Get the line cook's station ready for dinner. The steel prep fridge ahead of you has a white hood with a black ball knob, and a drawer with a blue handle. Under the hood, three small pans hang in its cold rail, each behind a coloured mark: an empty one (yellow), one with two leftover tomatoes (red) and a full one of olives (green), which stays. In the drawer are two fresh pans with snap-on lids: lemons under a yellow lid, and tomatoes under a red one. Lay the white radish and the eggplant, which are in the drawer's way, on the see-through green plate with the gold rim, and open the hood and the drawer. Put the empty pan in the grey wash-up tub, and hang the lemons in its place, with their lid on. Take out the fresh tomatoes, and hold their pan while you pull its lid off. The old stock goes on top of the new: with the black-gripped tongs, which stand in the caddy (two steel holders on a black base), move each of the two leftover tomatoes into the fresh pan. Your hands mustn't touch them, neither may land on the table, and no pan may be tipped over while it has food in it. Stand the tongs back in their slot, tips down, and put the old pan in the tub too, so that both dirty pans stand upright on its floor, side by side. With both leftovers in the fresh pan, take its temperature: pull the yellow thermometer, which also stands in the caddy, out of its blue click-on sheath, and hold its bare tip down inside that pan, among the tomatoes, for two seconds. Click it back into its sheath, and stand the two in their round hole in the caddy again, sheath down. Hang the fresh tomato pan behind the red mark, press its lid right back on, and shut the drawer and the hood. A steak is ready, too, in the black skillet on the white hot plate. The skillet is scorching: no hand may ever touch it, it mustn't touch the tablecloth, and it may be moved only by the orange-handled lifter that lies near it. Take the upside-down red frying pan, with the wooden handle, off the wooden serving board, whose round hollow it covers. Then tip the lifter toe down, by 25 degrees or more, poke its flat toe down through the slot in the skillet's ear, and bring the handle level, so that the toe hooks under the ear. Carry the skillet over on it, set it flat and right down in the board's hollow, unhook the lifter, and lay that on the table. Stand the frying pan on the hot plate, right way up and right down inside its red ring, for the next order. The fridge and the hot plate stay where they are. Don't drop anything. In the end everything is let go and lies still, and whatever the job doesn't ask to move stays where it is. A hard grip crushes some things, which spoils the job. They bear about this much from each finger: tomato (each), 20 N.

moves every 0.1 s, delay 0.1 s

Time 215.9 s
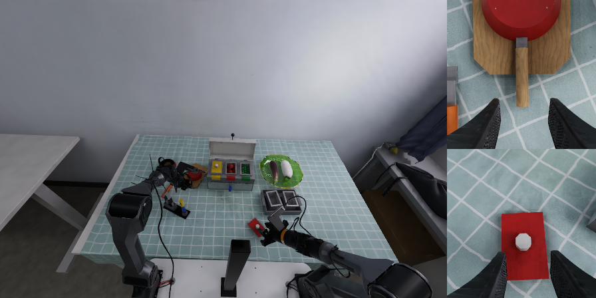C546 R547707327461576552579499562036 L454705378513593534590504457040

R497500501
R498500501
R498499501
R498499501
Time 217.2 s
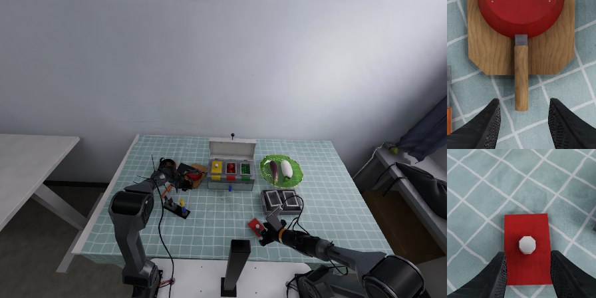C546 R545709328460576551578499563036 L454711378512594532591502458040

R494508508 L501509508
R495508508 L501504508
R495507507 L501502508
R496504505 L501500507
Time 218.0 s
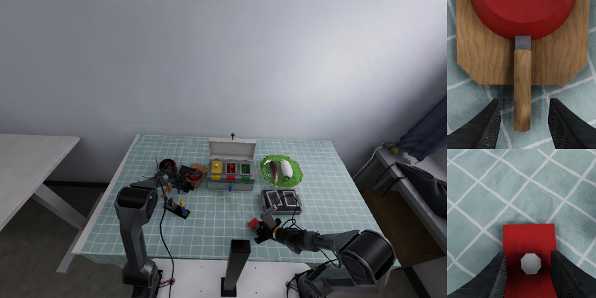C546 R542714331461577551578498563036 L455716380512594531591502459040

R498502503 L500497505
R498501502 L500497505
L500497505
L500497505
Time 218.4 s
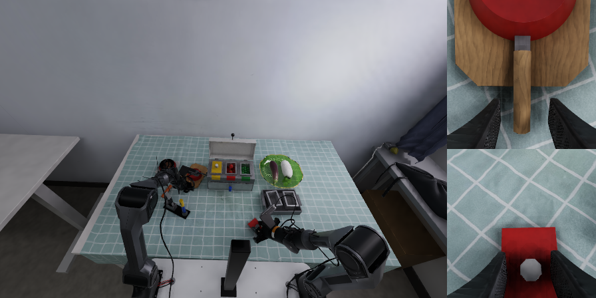C546 R541715332461576551578498563036 L455716380512594532591502459040

L500497504
R500499500501500501494 L500498502501500500494
R500499500501500501494 L500499501501500500494
R501500499500500500487 L500499501500500500487
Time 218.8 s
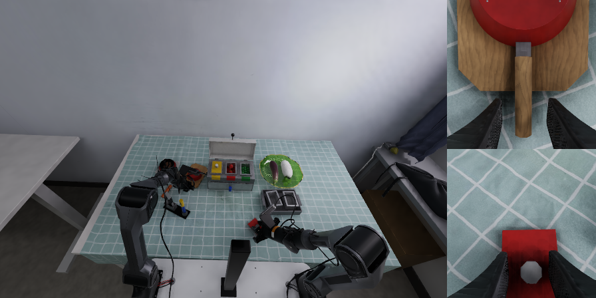C546 R541714333460575552578498563031 L455715381513594533591502458034

R502502498499500499487 L500500500500500500487
R502502498499500499487 L500500499500500500487
R502502498499500499489 L500500499500500500487
R502502498499500499491 L500500499500500500489
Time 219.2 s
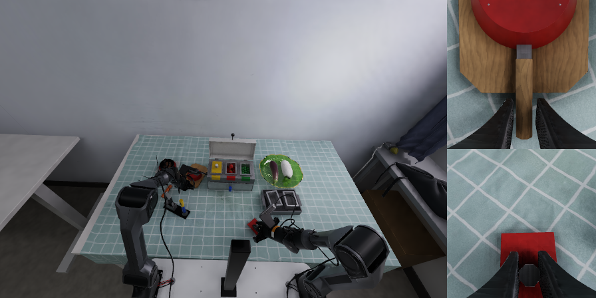C546 R541714333460575552578498563016 L455715381513593533591503458013

R502502498499500499494 L500501499500500500492
R501502498499500499494 L500501499500500500495
R501502498 L500500499500500500495
R502502498
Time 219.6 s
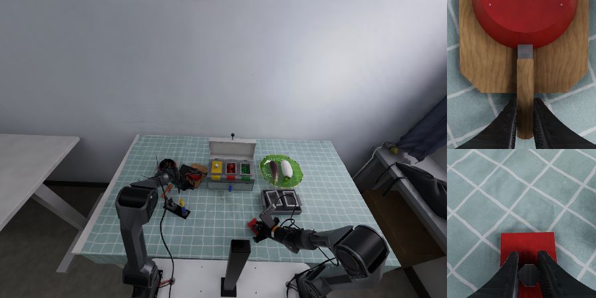C546 R541714333460575552578498563016 L455715381513593533591503458013

R502501498
R502501499
R501501499
R501501498
hold
R498486502502500502490
R495472506503499503490
R492460509505499505490
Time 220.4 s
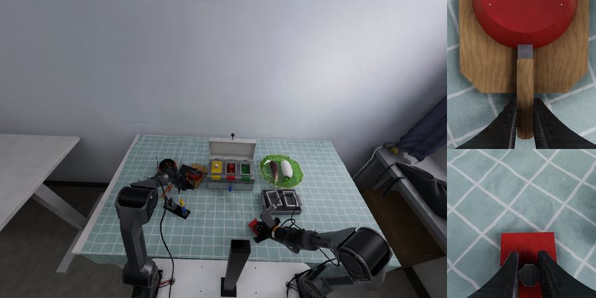C546 R542713331461577551578498563016 L455715381513593534591503458013

R489462513506499506490
R488470519503504503490 L498485499
R487477525498508501490 L496471498
R487479525497509500490 L496465499500500501490
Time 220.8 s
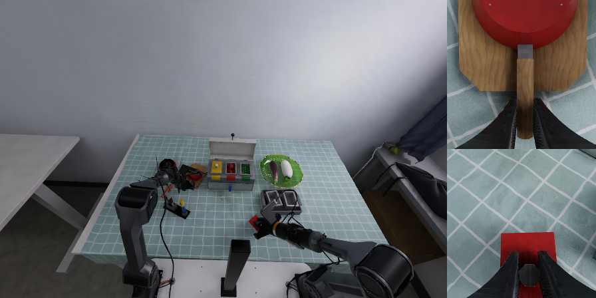C546 R541705335463577553579496561016 L455713380513594532591502458013

R482472533499511501490 L499459494501496501490
R477465540501513501490 L503457487501493500490
R473459547502515502490 L504453479501491500490
R472456549503514501490 L506451474500490500490
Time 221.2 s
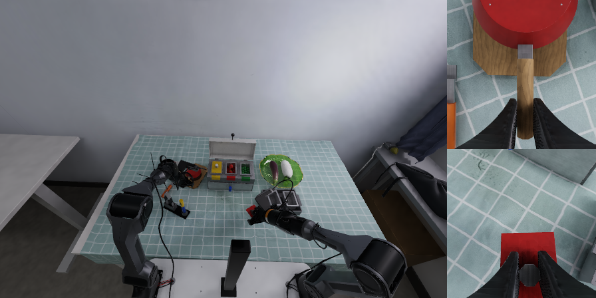C546 R536696347473579556587495548016 L456699376511593534593502463013

R473457549502513501490 L509453468500489500490
R473457548502514501490 L511455465499489500490
R475461542501513502490 L514465465499489501490
R478465537501512502490 L516474467499490501490
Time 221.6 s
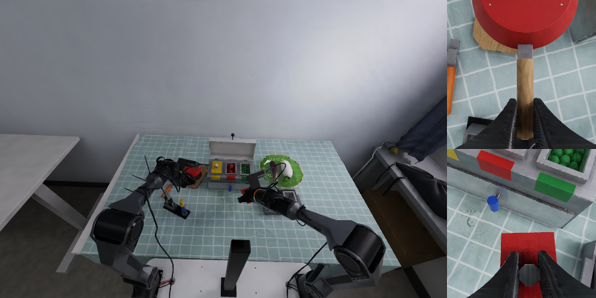C546 R529683363485579560594492534016 L461685365508594534596501474013

R480470533501510502490 L515481471500491501490
R479473534501510502490 L517486472500492501490
R478474536502510502490 L520489472501492501490
R479476535502510502490 L520491473501492501490
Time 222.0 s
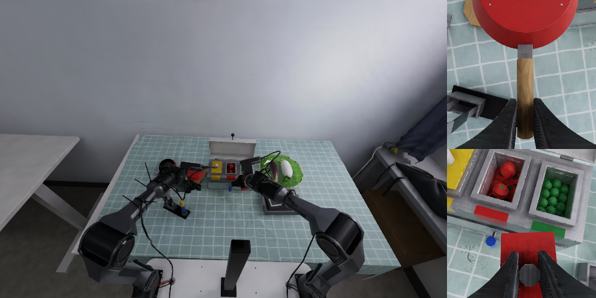C546 R525676375494579561597490522016 L468680354505594534598502482013

R478482537502510502490 L522495474501491501490
R477488539502511502490 L523498474501490501490
R478492538502511502490 L522500477501491501490
R479499538502511502490 L523506481501490500490
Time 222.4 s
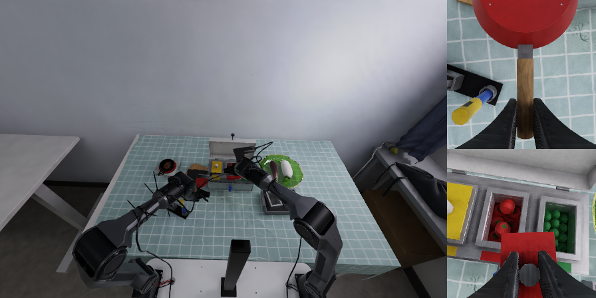C546 R519673387503580560599489510016 L477681344501594534599502490013

R480504540503511501490 L524512485501490500490
R482507538503510501490 L523515488501490501490
R488510526503506501490 L523523494501491501490
R493512515504503501490 L524529500502491501490
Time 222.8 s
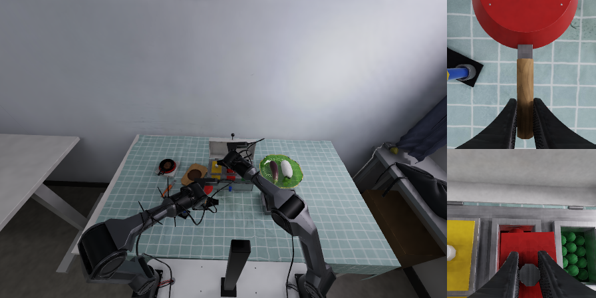C546 R515679397511581558599488499016 L485686338498594533600502500013

R495509509505501502490 L522528504502492500490
R495502508505499503490 L522530506502492500490
R494498508505498503490 L522532508502493500490
R493494508505498503490 L520530508502494500490
